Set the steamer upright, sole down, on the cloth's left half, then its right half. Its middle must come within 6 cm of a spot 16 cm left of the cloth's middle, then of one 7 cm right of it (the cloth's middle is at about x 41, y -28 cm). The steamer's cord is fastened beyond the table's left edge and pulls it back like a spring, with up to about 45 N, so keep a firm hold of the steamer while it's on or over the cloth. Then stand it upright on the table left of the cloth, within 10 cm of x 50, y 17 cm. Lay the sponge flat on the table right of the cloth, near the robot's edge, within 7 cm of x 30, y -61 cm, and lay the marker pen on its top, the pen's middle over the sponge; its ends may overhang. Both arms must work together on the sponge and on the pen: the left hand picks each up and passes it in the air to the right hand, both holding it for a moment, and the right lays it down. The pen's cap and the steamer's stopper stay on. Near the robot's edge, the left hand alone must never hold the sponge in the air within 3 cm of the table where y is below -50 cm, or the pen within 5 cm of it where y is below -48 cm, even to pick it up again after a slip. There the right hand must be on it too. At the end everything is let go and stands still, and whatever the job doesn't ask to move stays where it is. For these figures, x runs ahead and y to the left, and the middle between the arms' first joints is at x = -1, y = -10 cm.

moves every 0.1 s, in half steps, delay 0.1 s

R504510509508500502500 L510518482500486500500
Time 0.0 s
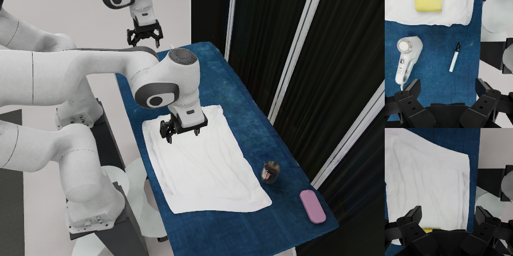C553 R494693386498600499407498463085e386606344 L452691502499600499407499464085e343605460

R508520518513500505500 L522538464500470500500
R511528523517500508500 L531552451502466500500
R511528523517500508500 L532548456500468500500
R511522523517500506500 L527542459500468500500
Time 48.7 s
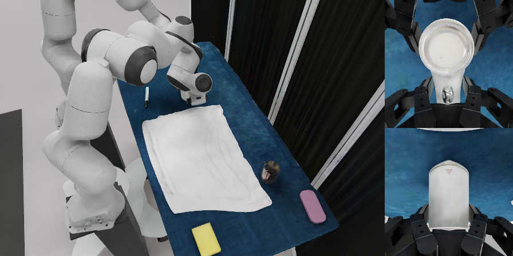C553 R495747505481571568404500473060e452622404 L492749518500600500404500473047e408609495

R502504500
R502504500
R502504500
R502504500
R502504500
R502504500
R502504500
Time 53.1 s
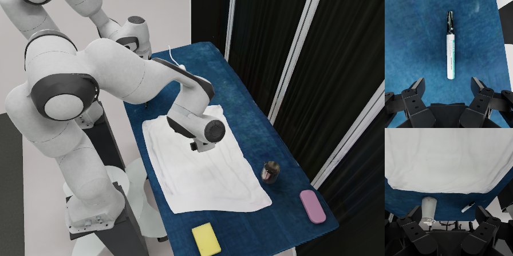C553 R498725428476571566406501465085e431599360 L444747512500600500400500493072e380598470

R489494483 L497516503
R489494485 L498516502500502500500
R491494484 L496518501
R491494484 L496520499
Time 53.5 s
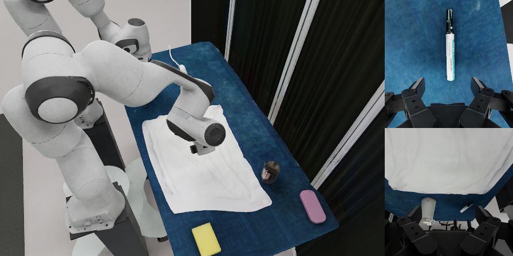C553 R497725425476571566406501465085e429599359 L443749513500600500400500494072e382598473

R490496490 L498514502
R491496496 L500508502
R492496500 L500504502
R492496500 L498504502
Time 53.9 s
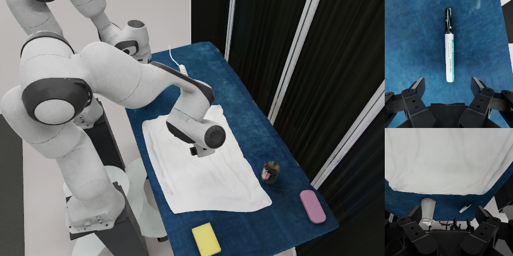C553 R497724424476571566406501465085e429598358 L443750513501600500400501494072e383598474

R492496500 L498506502
R492496500 L498506500
R492496500 L498506500
R492496500 L498506500
R494498499 L498506502
L498506502
L500504502
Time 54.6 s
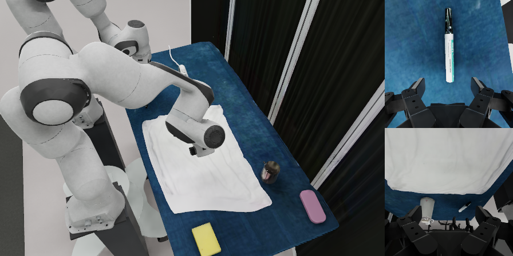C553 R496724424476571566406501465085e428598358 L443750513500600500400500494072e384598474

hold
hold
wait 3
L498518500500500500466
L498532500500500500466
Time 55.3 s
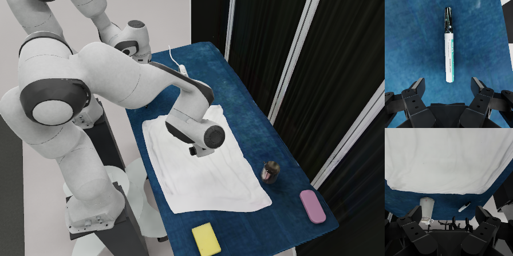C553 R496724424475571566407501465085e428598358 L443751513500600500400500494069e386599476

L498536498500500500469
L500518500500500500478
L500510500500498500487
L498512500
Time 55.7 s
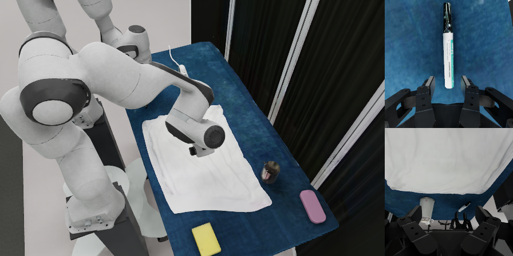C553 R496724424475571566406501465085e428598358 L443756513500600500400500494038e391600482

L498518500
L498516500
L500514500
L500514500
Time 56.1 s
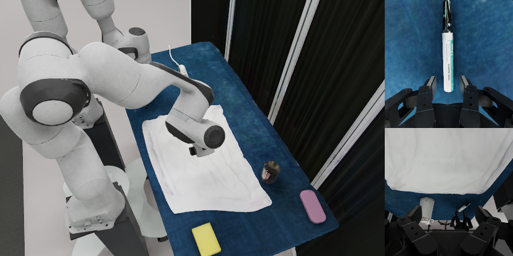C553 R496724424475571566406501465085e428598358 L442759512500600500400500494038e393601485

L500512502
L500506502
hold
hold
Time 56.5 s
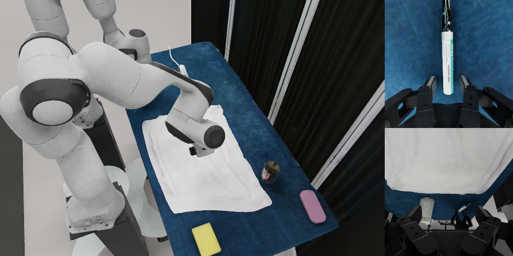C553 R496724424475571566406501465085e428598358 L442761513500600500400500493038e395602488

hold
L500498500500500500462
L500498500500500500462
L500498500500500500465
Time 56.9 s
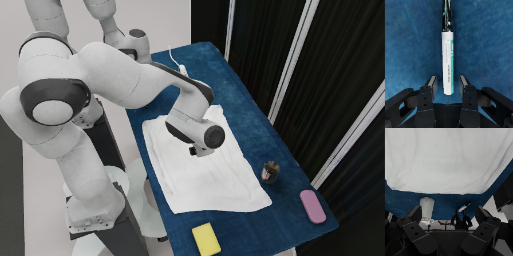C553 R496724424475571566406501465085e428598358 L442761513500600500400500493026e395602488

L498498500500500500474
L498498500500500500483
L498498500500500502485
L500470498500498500485
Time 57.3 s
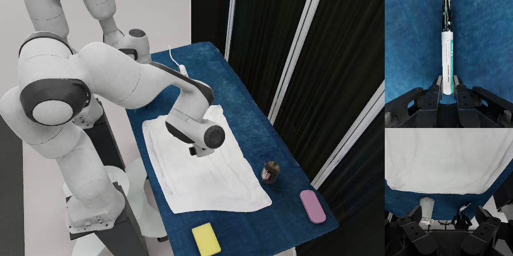C553 R496724424475571566406501465085e428598358 L442761512500600500400500493016e392601484

L503442497500494500485
L505428485500494500490
L510438473500494502490
L525458460500494502490
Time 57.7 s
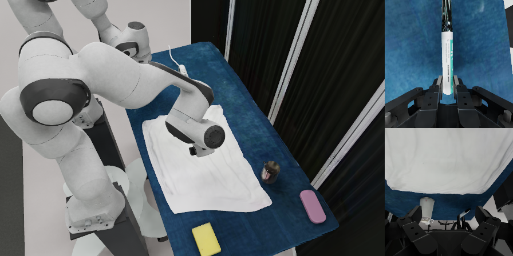C553 R496724424475571566406501465085e428598358 L444748510500600500401500489016e383598472

L531466451500492502490
L537476444500492500490
L535484444500494500490
L534488446500494500490
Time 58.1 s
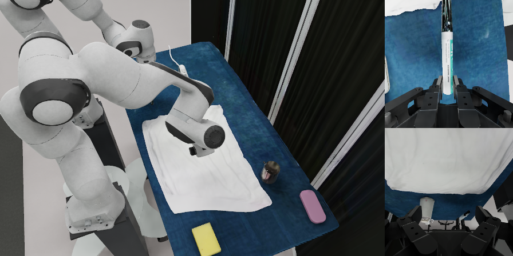C553 R496724424475571566406501465085e428598358 L452743499500600500401500484016e378598465

L537488444498494500490
L538488445498494500490
L537490444500494502490
L537490444500494502490
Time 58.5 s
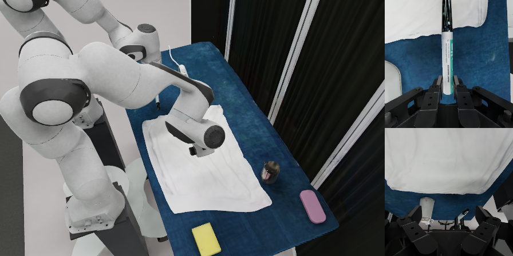C553 R496724424475571566406501465085e428598358 L459740487500600500402500480016e378599463

L537488444500494500490
L536488446500494500490
L537490444500494502490
L538490445500494502490
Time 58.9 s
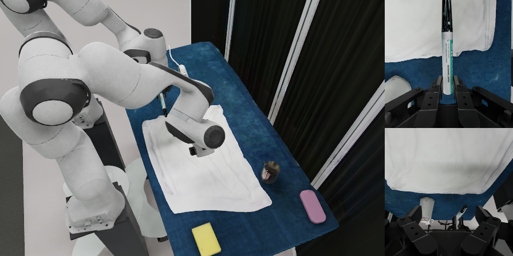C553 R496724424475571566406501465085e428598358 L467738475500600500403500475016e380599462

L538490447500494500490
L536490446500494500490
L537490444500494502490
L538488445500494502490
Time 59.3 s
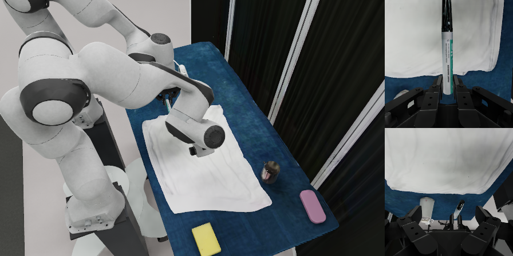C553 R496724424475571566406501465085e428598358 L475735464500600500404500471016e384599464

L538488447500494502490
L533490452500494500490
L529494459
L523496470502496500490
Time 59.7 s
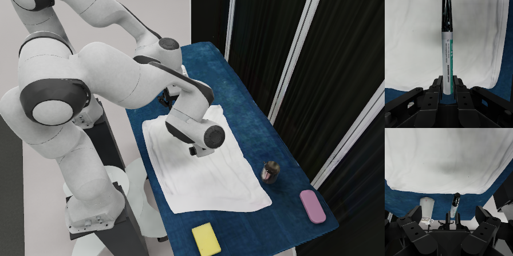C553 R496724424475571566406501465085e428598358 L483733453501600499405500468016e389599466

L512498484
L509496486
L509498486500498502490
L512498482
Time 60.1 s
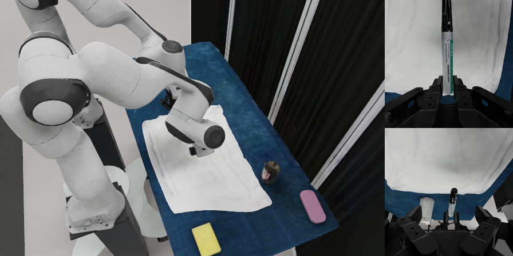C553 R496724424475571566406501465085e428598358 L485732449500600500406500466016e391600467

L511498486
R500500500500498502500 L508498490
L506498489500498500490
L508498490
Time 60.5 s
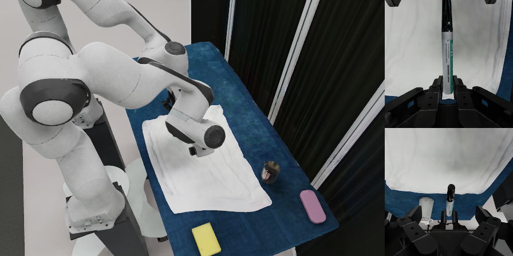C553 R496724424474571566407500464085e428598358 L487731446500600500406500465016e394600468

R504502501 L508500490
L506500493
hold
hold
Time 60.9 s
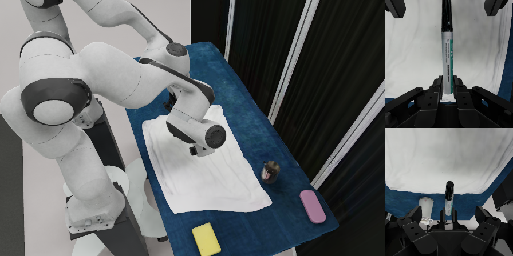C553 R496724424474571566407500464085e429598358 L488731445500600500406500465016e395601469

hold
R496512511500500500460
R491522521500500498460
R491526525500500498460
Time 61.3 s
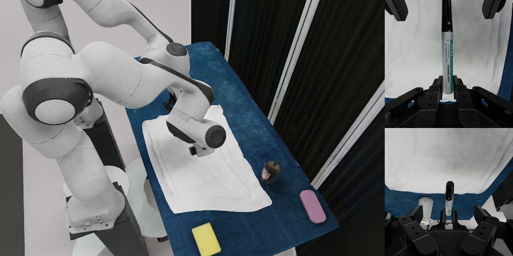C553 R495726426474571566407500463073e430599359 L488731445500600500406500465016e395601469

R495514513500502500466
R498508508500502500475
R498510508500500498484
R496514511500500498492
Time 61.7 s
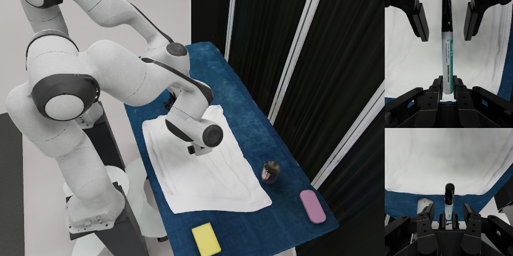C553 R494728428474571566407500464039e432599361 L488731445500600500406500465016e395601469

R497514512
R498510510
R497510512
R498508510
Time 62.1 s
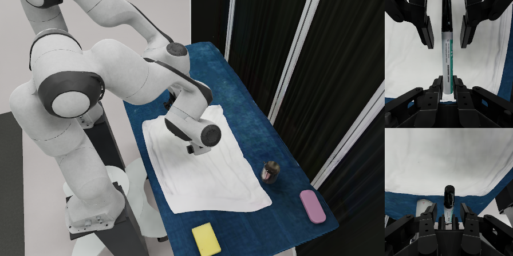C553 R493731430475570566407500464038e433599363 L488731445500600500406500465016e395601469

R499504506
hold
hold
hold
R500500500500500500462
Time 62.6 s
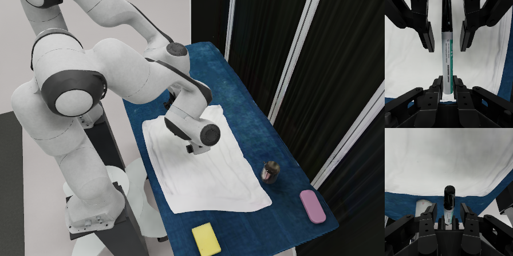C553 R493731431475571566407500464038e434600363 L488731445500600500406500465016e395601469

R500500500500500500462
R500500498500500500465
R500500498500500500474
R500500498500500500483
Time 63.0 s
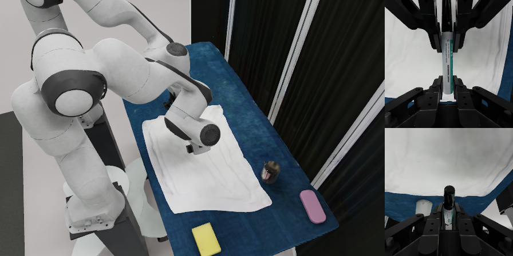C553 R493731431475571566407500464016e434600363 L488731445500600500407500464016e395601469

R500500498500500500484
R500500498500500500484
R500500498500500500484
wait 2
L498500500500498500527
L498500500500498500527
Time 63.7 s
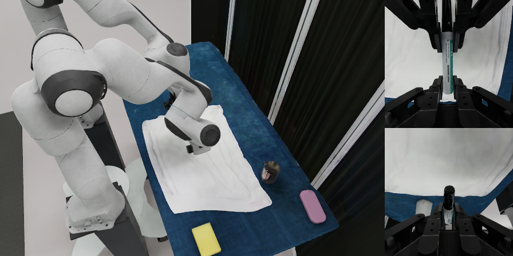C553 R493731431475570566407500464016e434600363 L488731445500600500407500464016e395601469

R500500500 L498500500500500500527
R500498502 L500498500500500500519
R505498475 L499476506500500500510
R512500445 L495452513
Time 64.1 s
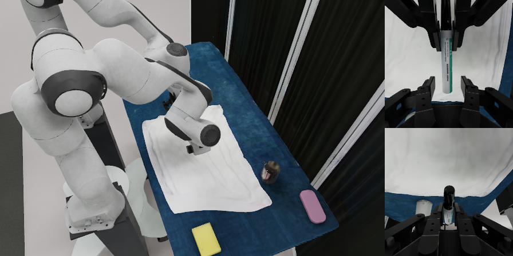C553 R494732429475571566407500464016e434600362 L488731445499600500407499464043e392600467

R514498425 L491440523
R511498431 L486446526
R512498437 L485462534
R513498437 L483466541
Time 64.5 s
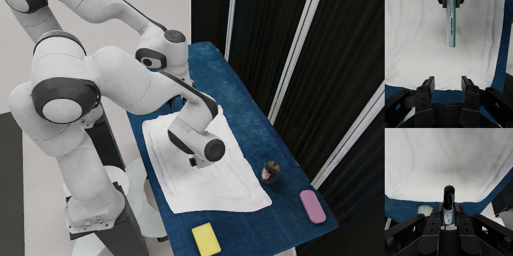C553 R497732414475571566407500464016e434599359 L486719451499600500407499464043e383599462

R514496434 L481468543
R514496435 L481468541
R514498435 L489482522
R514498435 L497494505
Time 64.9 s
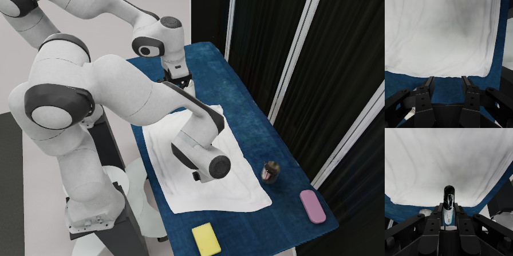C553 R500731400475571566407501464016e434599356 L483713460499600500407500464043e376599459

R516500434 L499502494
R516500434
R514500434
R514500435
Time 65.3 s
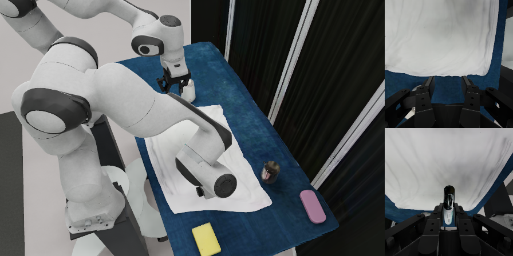C553 R503731385475571566407501464016e437600354 L482714459499600500406499465043e375599459

R514500435
R516500434
R516500434
R516498434
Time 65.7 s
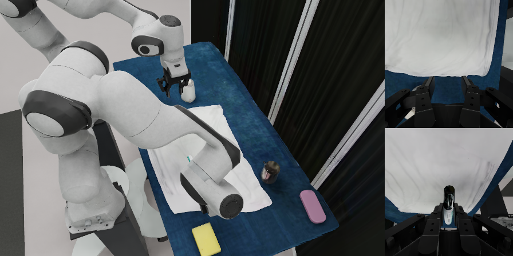C553 R506731371475571566407501464016e441601352 L483714459500600500407499464043e375599459

R514500435
R516500434
R516500434
R516500434
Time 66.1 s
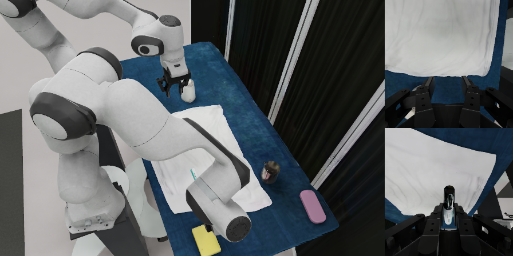C553 R509732357475571566407501464016e446603351 L483714459500600500407500464043e375599458

R514500434
R514500434
R516502434
R516504434
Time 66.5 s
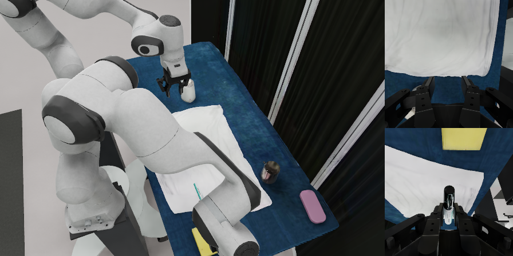C553 R512732343475571566407501464016e453606349 L483714459500600500407500464043e375599458

R514514435
R512520437
R506514464
R505518475
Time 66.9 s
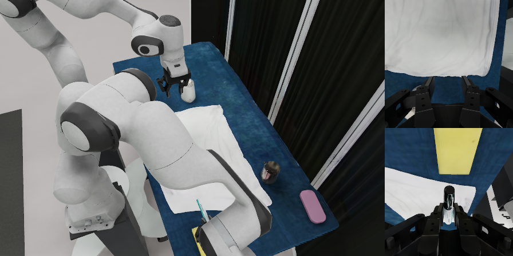C553 R514735331475571566407500464016e461611346 L483714459500600500407500464043e375599458

R505522475
R506528464
R505516478
R506510491
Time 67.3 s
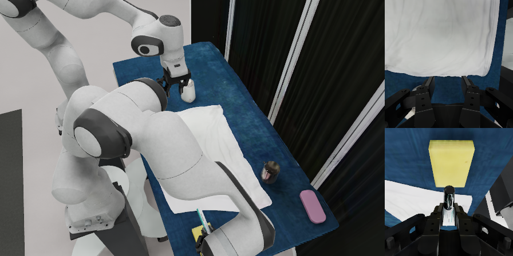C553 R514740325475570566407500464016e466614345 L483714459500600500407500464043e375599458

R506512493
R503520488
R503516488
R504512491
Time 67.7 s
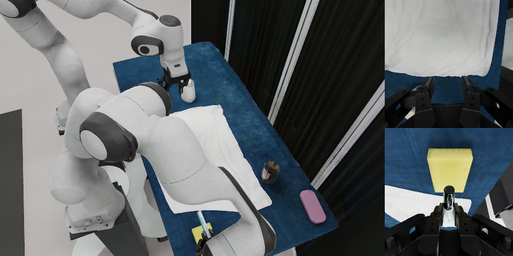C553 R514743323474570566407500464016e468616344 L483714459500600500407500464043e375599458

R504510493
R504512493
R504512491
R505508495
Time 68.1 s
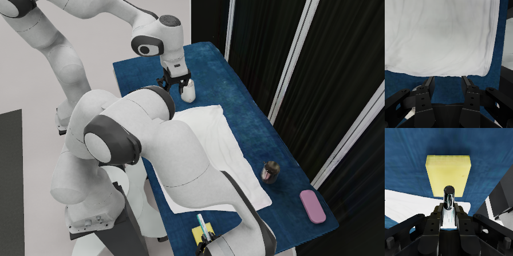C553 R514745322474570566407500464016e470618343 L483714459500600500407500464043e375599458

R502504498
hold
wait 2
R504516501
R504530501
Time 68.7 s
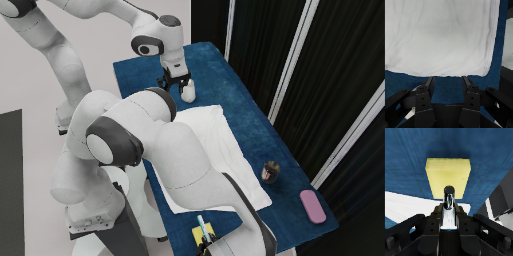C553 R514746322475570566407500464016e471619343 L483714459500600500407500464043e375599458

R502536500
R502520498
R504510499
R502510498
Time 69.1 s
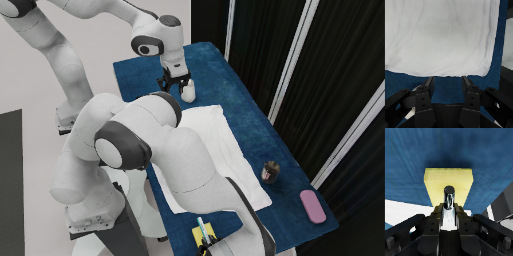C553 R514751321475570566407500464016e474621342 L483714459500600500407500464043e375599458

R502518500
R502518500498502500490
R504514501
R502512500
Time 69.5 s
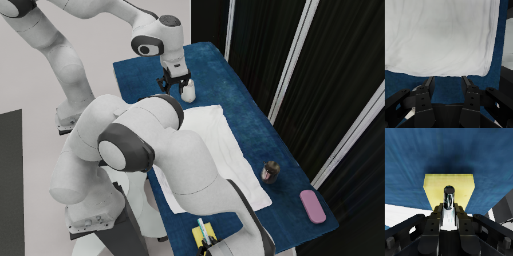C553 R515754322475571566406500465016e475623342 L483714459500600500407500464043e375599458

R500512500
R500508498
hold
hold
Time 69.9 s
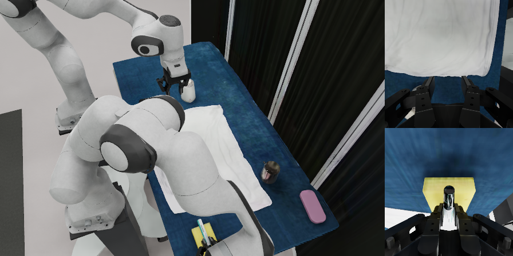C553 R514755321475571566406500465016e476623342 L483714459500600500407500464043e375599458

hold
hold
R502500500502500500527
R502500500500500500527
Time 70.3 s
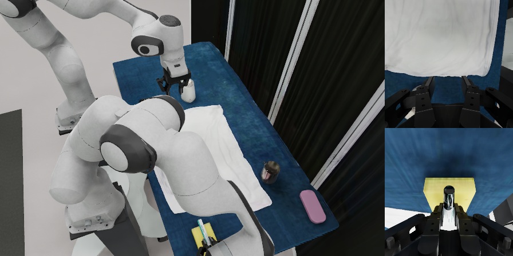C553 R515755322475571566406500465016e476623342 L483714459500600500407500464043e375599458

R500500500500500500527
R500500500500500500518
R500476498500500500510
R501450494
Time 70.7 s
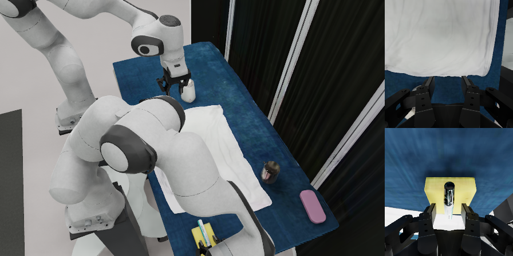C553 R515754322475571566406500465043e474622342 L483714459500600500407500464043e375599458

R503432488
R501436486
R501446486
R503446484
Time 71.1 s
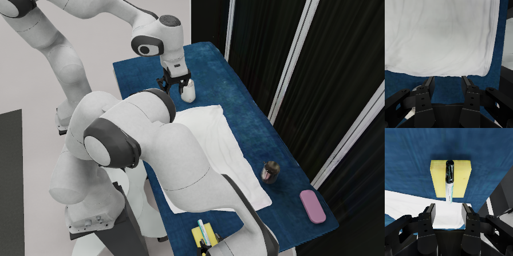C553 R516741319476571566406501465043e469617342 L483714459500600500407500464043e375599458

R504440482
R504440482
R500466490
R498492498
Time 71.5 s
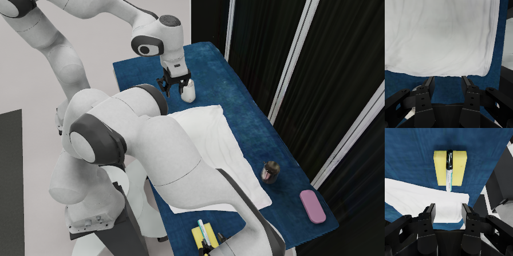C553 R517729316476571566406501465043e465614341 L483714459500600500407500464043e375599458

R498508502
R500506500
hold
hold
